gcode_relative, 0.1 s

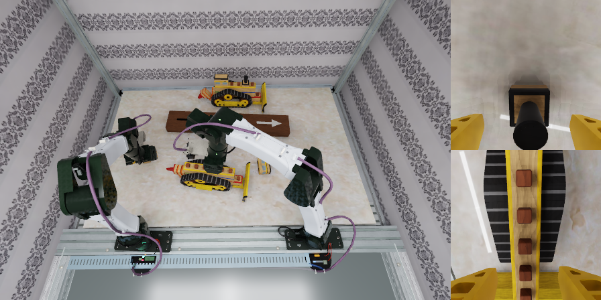R 233 47 168, 2 15 -99, 99 -13 0, 46. L 324 354 33, 24 5 -97, 20 -98 0, 65. Camera -102 2 848, 49 1 -87, -1 -100 -1

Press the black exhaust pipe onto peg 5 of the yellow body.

T1 G91 G1 X0.0 Y0.0 Z0.0 A0.0 B0.0 C0.0 S46.0
T2 G91 G1 X1.4 Y0.4 Z-3.7 A0.0 B0.0 C0.0 S65.4
